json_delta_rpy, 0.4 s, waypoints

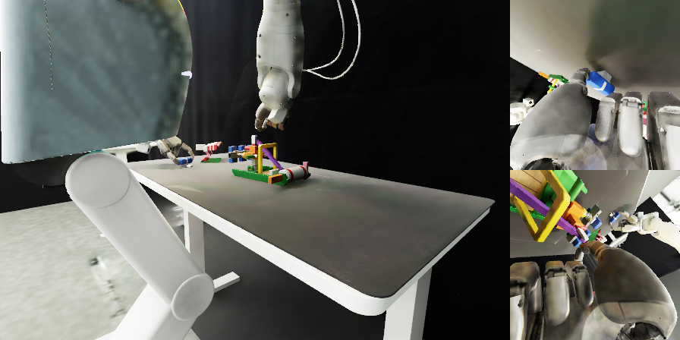R 467 14 162, -10 62 -78, -99 -16 0, 0, tips -30 -93 193, -28 -95 193, -18 -75 101, 2 -78 93, 20 -85 82. L 334 349 22, 18 -47 -87, 93 36 0, 58, tips -53 68 199, -54 138 199, -21 77 100, 0 79 94, 18 86 83. Camera -139 -683 200, 63 75 -19, 77 -64 0

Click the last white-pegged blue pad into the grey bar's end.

{"right": {"position": {"x": -1.1, "y": 3.4, "z": -3.9}, "grip": 0.34, "thumb": {"thumb_x": -3.2, "thumb_y": 6.7, "thumb_z": 4.7}, "index": {"index_x": -1.6, "index_y": -5.7, "index_z": 3.3}, "ring": {"ring_x": 0.1, "ring_y": 0.1, "ring_z": 0.2}}, "left": {"position": {"x": 0.5, "y": -1.2, "z": 2.9}, "rotation": {"roll": 0.1, "pitch": 0.0, "yaw": 0.0}, "grip": 0.15, "index": {"index_x": 0.0, "index_y": -0.1, "index_z": 0.0}}}
